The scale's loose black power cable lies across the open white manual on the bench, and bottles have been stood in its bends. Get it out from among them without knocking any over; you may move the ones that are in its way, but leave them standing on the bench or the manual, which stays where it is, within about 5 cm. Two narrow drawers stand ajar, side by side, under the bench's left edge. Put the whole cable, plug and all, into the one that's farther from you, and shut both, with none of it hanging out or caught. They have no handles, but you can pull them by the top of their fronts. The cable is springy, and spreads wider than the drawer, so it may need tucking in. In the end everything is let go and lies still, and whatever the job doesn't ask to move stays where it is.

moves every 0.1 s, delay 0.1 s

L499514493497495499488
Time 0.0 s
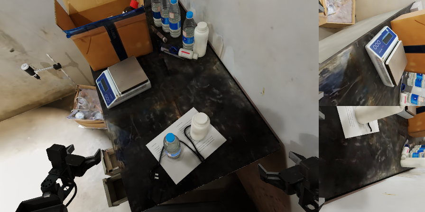C564 R576679284473557578594499533107e577648158 L411679298514556581598500483107e420671179

L498527486494490497488
L502525487494492496491
L502524487494491497486
L500529485493489497488e516500492
L502524487494492497491e509498492
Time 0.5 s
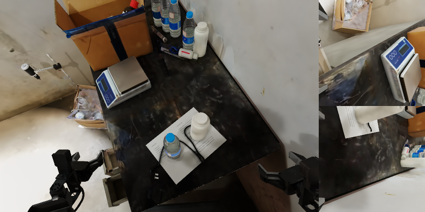C564 R576679284473557578594499533107e577648158 L410692292502564577600495501086e428672176

L499526486494491497486
L499530484493489496488
L502526486494492496492
L501524488494492497486e507499495
L499526486494490497488e507498495
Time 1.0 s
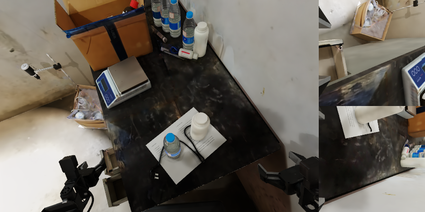C564 R576679284473557578594499533107e577648158 L409705285494572569598491519070e436673174

L498525486494491497491
L500514492496495498500
L501511495497497499488
L500512494498496499488e497497495
L501513494498496498492e495496494
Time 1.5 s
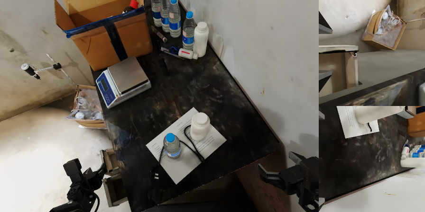C564 R576679284473557578594499533107e577648158 L409713281489577563595489530053e439672173

L498512492497496499500
L499508495497497499500
L500506497498498499500e493498497
L499505498499498500500e489496494
L498507495498498500500
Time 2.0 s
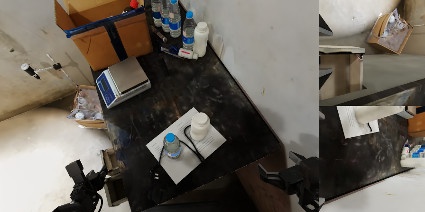C564 R576679284473557578594499533107e577648158 L408717279486579559593490535051e437671172

L501507496
L501506497499498499500e492496495
L501504497e492497496
L500503497
hold
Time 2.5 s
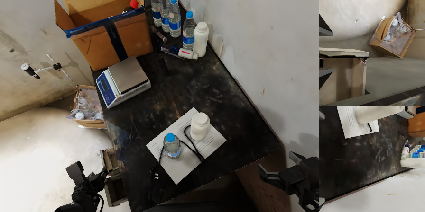C564 R576679284473557578594499533107e577648158 L408719277485580558592490538051e435671171

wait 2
L499512509500500500495
L497524519500500500495
L499520517
L498520517e477501510
L496524521e473501513
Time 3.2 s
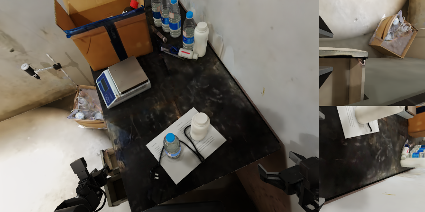C564 R576679284473557578594499533107e577648158 L407728284485580558592489538047e432672175

L497518513
L499516512
L496521516
L498515511500501500465e488501511
L500504505500501500465e490499503
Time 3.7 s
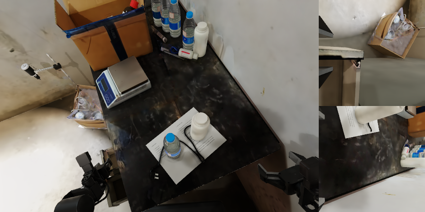C564 R576679284473557578594499533107e577648158 L406737291486580558592489537036e425673180

L499500500499500500476
L500500500499500500493
L500500500500500500493
L500500500500500500493
L486500494
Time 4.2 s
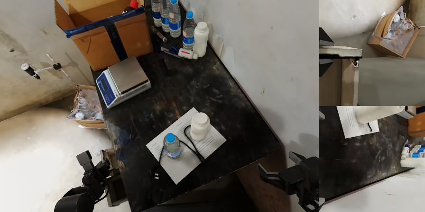C564 R576679284473557578594499533107e577648158 L405737291486580558592490537019e422672180

L472500488
L466500485
L466500485
L466500485
L468500486e483489492
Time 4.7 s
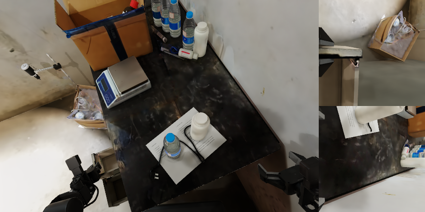C564 R576679284473557578594499533107e577648158 L392737286487580558593489536019e417669178

L468500486e483489493
L465500485
L467500486
L467500486
L466500485
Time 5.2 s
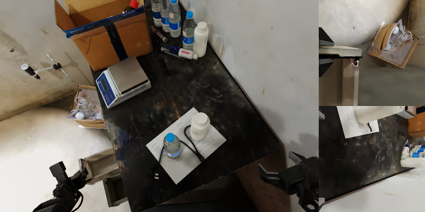C564 R576679284473557578594499533107e577648158 L377737280487580558593489536019e409664175

L469500487
L469500487
L467500485
L476500489
L490500495500499501515
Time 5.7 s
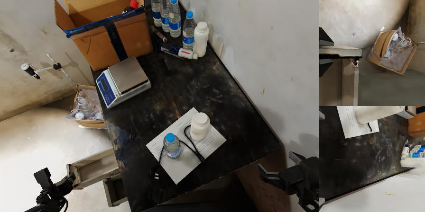C564 R576679284473557578594499533107e577648158 L362737274486580558592490537019e404660174

L499500500500500500515
L499500500500500500511
hold
hold
hold
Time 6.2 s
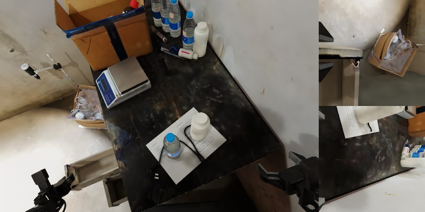C564 R576679284473557578594499533107e577648158 L362737274486580558592490537032e403659173

hold
L500477500
L500455500
L498444501
L498444500
L498467500e501500500
L498489501e503504502
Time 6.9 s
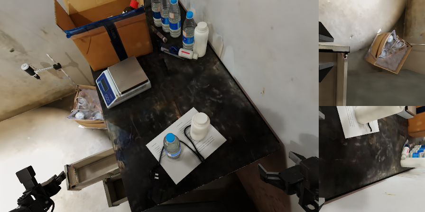C564 R576679284473557578594499533107e577648158 L361715274486580558592490537032e402656170

hold
hold
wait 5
L518487501498503501500
L537474502497506502500
L545467505498507502500
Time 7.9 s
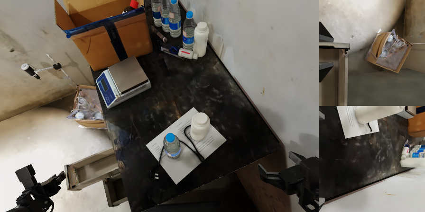C564 R576679284473557578594499533107e577648158 L367712273487582556593491535032e403658171

L544468504498507502500
L543466506499507502500
L543466506499507502500e502513519
L537471507499506502500e493503514
L530479504498505503500
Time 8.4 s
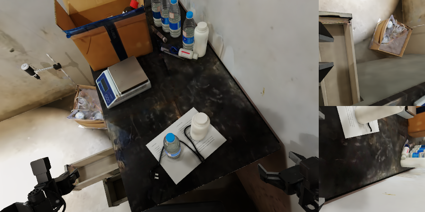C564 R576679284473557578594499533107e577648158 L392694274491584554597496522032e405661175

L529484502498505502500
L518492501499503500500e480480491
L520494499498503500500e476473489
L529492497497505502500
L536491498497506502500
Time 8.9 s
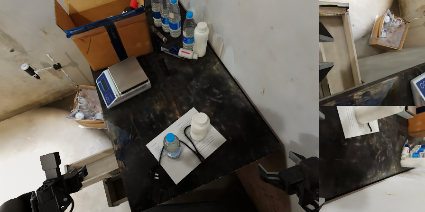C564 R576679284473557578594499533107e577648158 L405687275492585552599500516032e396654176

L522495499498504500500e482482502
L523496499498504499500e484484503
L529495499498503501500
L537494499499505500500
L524496499499504499500
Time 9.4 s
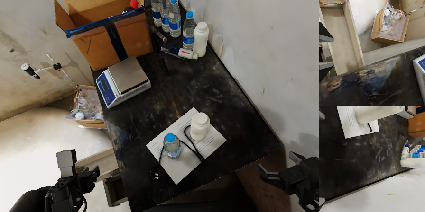C564 R576679284473557578594499533107e577648158 L419684275494586551599501510032e388647180

L523498500499503500500e486488511
L531498500499503500500e482485517
L538499497498505500500
L523499498499503500500
L524500499499504499500
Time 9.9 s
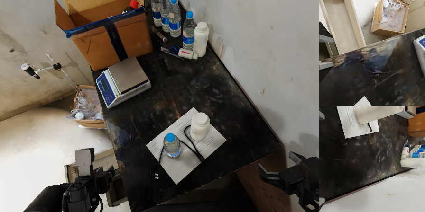C564 R576679284473557578594499533107e577648158 L433682274497587550600501505032e381643189

L532500500499503500500e483486532
L538500499499504500500e483486541
L523501497498504500500
L523500498499504500500
L530500500499503500500
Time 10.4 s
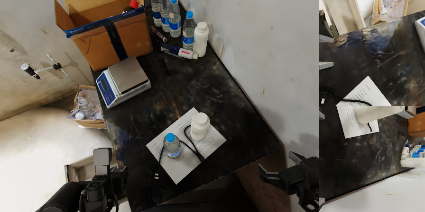C564 R576679284473557578594499533107e577648158 L446682274498587548600502500032e377640204

L539500500499504499500e500500549
L524500501499503499500
L522500499499504501500e493478545
L531500499499504501500
L537500499499505501500e505458584
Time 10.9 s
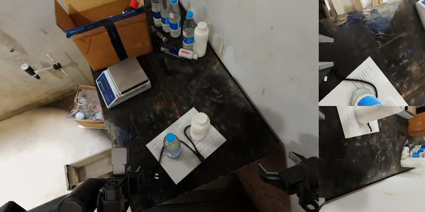C564 R576679284473557578594499533107e577648158 L461682274503588547600498496032e380638224

L525500499500504502500e507462567
L527501499500504503500e517456577
L531501500499504503500e531454582
L534501500499505504500e543457579
L517501502501504504500
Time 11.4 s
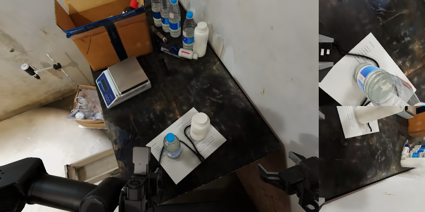C564 R576679284473557578594499533107e577648158 L476681272506589545600498491032e387625252

L518502502501503502500
L528502502499503501500
L535501501499504501500
L521500502
L520502503
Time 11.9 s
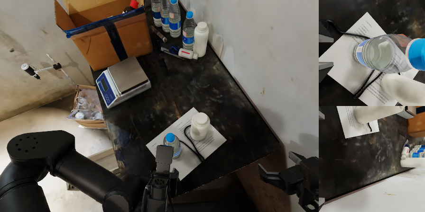C564 R576679284473557578594499533107e577648158 L490681272507589544599500484032e408617272

L528505505500500500500e537493520
L535505505
L520503504
L520504505501499500500
L528507507501497500500e540494512
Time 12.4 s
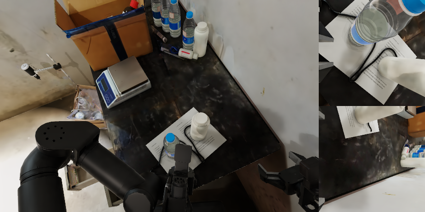C564 R576679284473557578594499533107e577648158 L503683274507589545599500484032e424616279

L531507507502497500500e544494511
L520504507
L515505505501498500505
L515506505501497500505
L515505504e523493503
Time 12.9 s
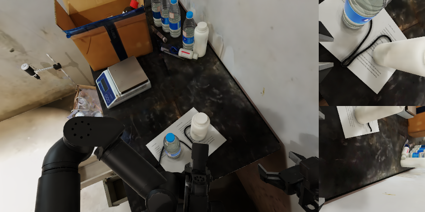C564 R576679284473557578594499533107e577648158 L515686276506588547599500488036e438614282

L513504504e520489503
L509502506
L507503504501498500500
L506502503
L505503502
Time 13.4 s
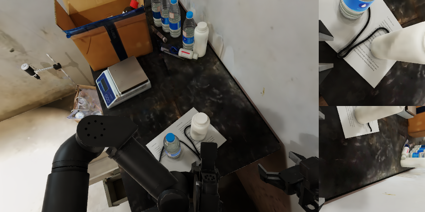C564 R576679284473557578594499533107e577648158 L520687278506588548599500489037e445613282

L505502502
L505502501
L505502502
L503502501
L501501501e500507499
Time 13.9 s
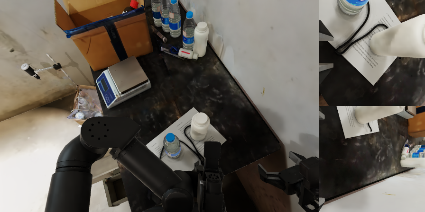C564 R576679284473557578594499533107e577648158 L523688278505588548599500490037e446616282

hold
hold
hold
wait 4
L499513508501495500500
L497525516502491500500
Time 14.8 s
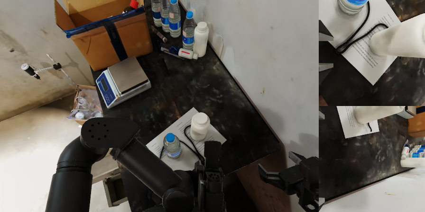C564 R576679284473557578594499533107e577648158 L523688279505587549600499491037e446618281

L496529515501491501500
L496529514500492501500
L497530515500493501500
L498525510500496500500
L499519505
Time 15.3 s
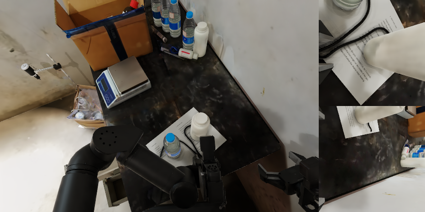C564 R576679284473557578594499533107e577648158 L521702288497586551600500505037e447629279

L499513502
L499509501
L500504500500500500463
L500502500500500500462
L500501499500501500471
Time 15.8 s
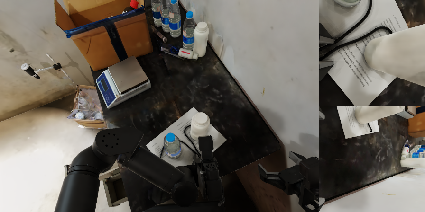C564 R576679284473557578594499533107e577648158 L522706289498586551600499506011e447632278

L497502498499500501489
L497502498499500501492
L497502498499500501492
L498502498499500501492
L498496498
L498489498
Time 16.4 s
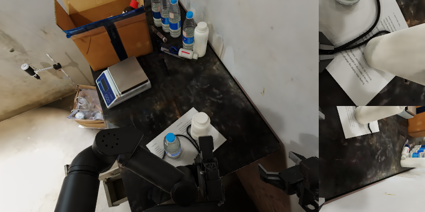C564 R576679284473557578594499533107e577648158 L521706289497587550600500506008e446630278

L495476501
L491467504
L487460506500499499493
L485457507
L492471506
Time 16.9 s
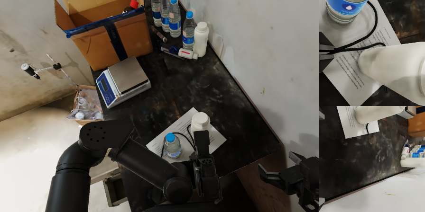C564 R576679284473557578594499533107e577648158 L515690290496587548600501507008e441622281

L499489503e499487502
L501498500
L502499500
hold
hold
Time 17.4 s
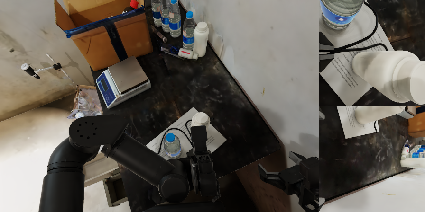C564 R576679284473557578594499533107e577648158 L514688291496587549600500507008e439616282

hold
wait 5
L496482505
L492465510
L492455515
L493455514e485461499
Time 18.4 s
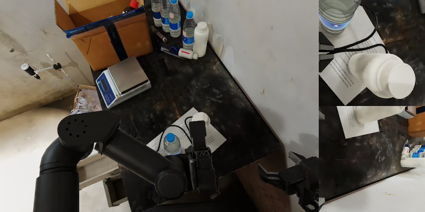C564 R576679284473557578594499533107e577648158 L512677293496587549600501507008e435608282

L492455514500501499493e484460497
L492454515
L491454516
L490455515501501500493
L488454517501503500493e480463487
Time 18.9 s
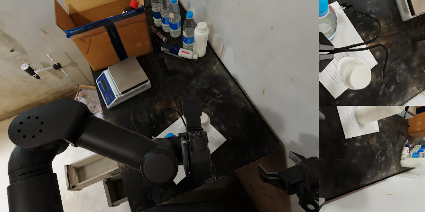C564 R576679284473557578594499533107e577648158 L508655300497588548600501505008e426592279

L488453519501503499493e479461484
L486451522503503499493
L486453521502504499493
L485453521500507500493
L484451521500510500493
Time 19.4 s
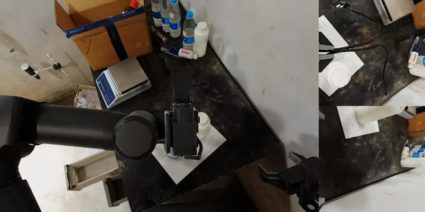C564 R576679284473557578594499533107e577648158 L501633308502588548600501494008e416579272

L483450522500513499493e483482482
L483450522499515499493e488482484
L482449523499516499493
L482449522499516499493
L489469514500508499493
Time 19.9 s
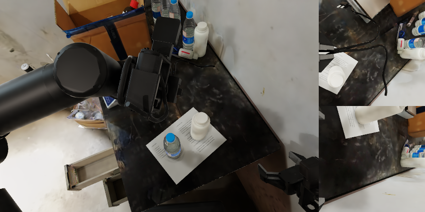C564 R576679284473557578594499533107e577648158 L492609318515589542593501464008e410572266

L497489506e501493497
Le501496498
hold
hold
hold
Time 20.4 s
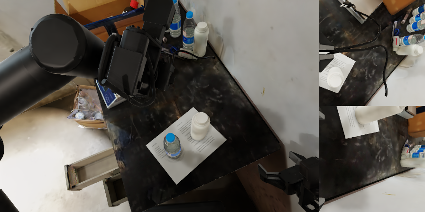C564 R576679284473557578594499533107e577648158 L492606320517589543593501463008e410570265

hold
hold
L487501498499507501493
L474503496498515502493
L468504498497517502493
L469504497497517502493e491499494
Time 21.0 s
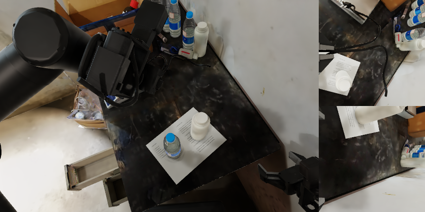C564 R576679284473557578594499533107e577648158 L485607318520590538586502449008e408571264

L470503497497517502493e493498494
L467501497498517503493
L470503496498517502493
L471504495497517501493
L463501492498521504493e480475466
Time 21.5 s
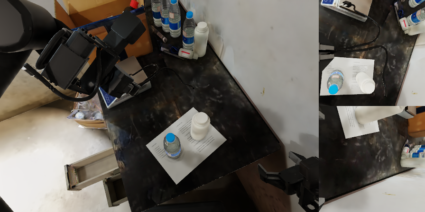C564 R576679284473557578594499533107e577648158 L471611317527592526567502425008e404572262

L453502490497525505493e472487465
L446501488496529506493e466492460
L442500485495533506493e462495455
L438500479495536508493e460498452
L434503472494540510493e458504451
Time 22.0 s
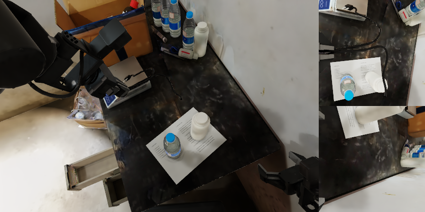C564 R576679284473557578594499533107e577648158 L461613319532593521551502414007e396569252

L431508465494541514493e458511451
L429514460494540516493e459517453
L446515465495529514493e471515466
L455517471496522512493e477516473
L466514482499518508493
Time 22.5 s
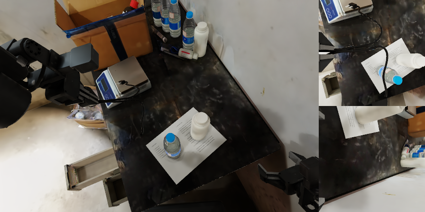C564 R576679284473557578594499533107e577648158 L437617309522597504505503400007e383573238

L482507491500510503493
L482508491500510503493
L474510487500516505493
L482508490500509503493
L483508491500509503493
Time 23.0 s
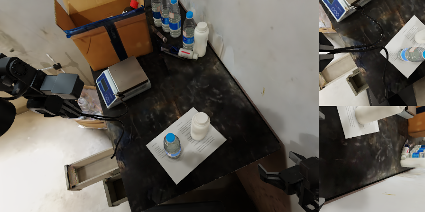C564 R576679284473557578594499533107e577648158 L426621304515599501484503401007e376581230

L475511487501516505493
L470514486500517505493
L472513486500517505493
L474512487500517506493
L474513487500517506493
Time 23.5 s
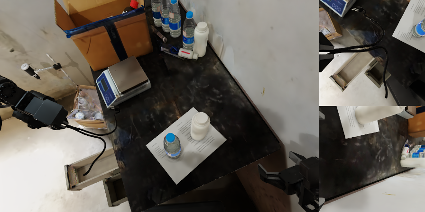C564 R576679284473557578594499533107e577648158 L412627298504600499453502412007e372589223

L473514486501515505493
L471516485502513505493
L478512489501510504493
L479512489501511504493
L474515486502513506493
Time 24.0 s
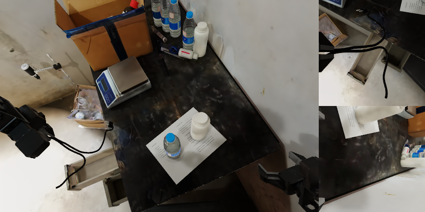C564 R576679284473557578594499533107e577648158 L399633292494600503433498426007e369598216

L481513489501509504493
L483512493502511504493
L488508496501508504493
L496503497
L499498499
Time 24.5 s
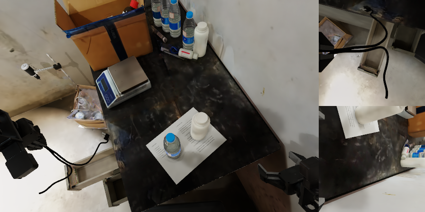C564 R576679284473557578594499533107e577648158 L391639288489599505423495436007e368603212

L500498499
hold
hold
hold
hold
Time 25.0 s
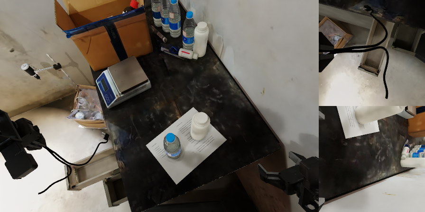C564 R576679284473557578594499533107e577648158 L391639288489599506423495436007e368602212

hold
hold
hold
hold
hold
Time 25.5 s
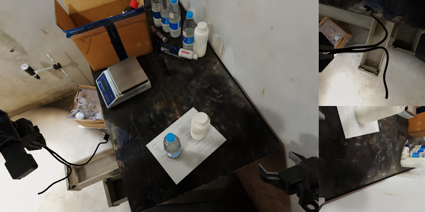C564 R576679284473557578594499533107e577648158 L391639288488599506423495436007e368603212

hold
L490510498500507502493
L490510498500507502493
L495505499
hold
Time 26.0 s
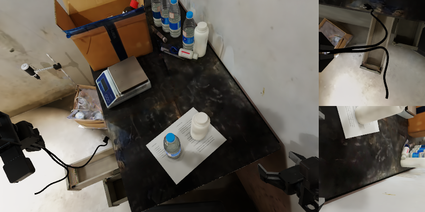C564 R576679284473557578594499533107e577648158 L389641287487599506419493441007e368604212

hold
hold
hold
hold
hold
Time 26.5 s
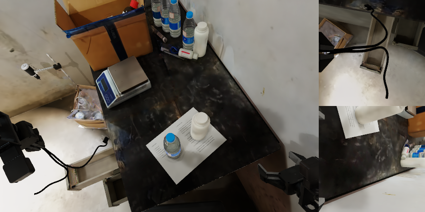C564 R576679284473557578594499533107e577648158 L388641287487599506419493441007e368604212

L500501500e500500500
L500502502501501500493e500501500
L501503503502502500493e500502500
L501505504503503500493e500503499
L501507505504504499493e500505499
L501508505504504499493e500505498
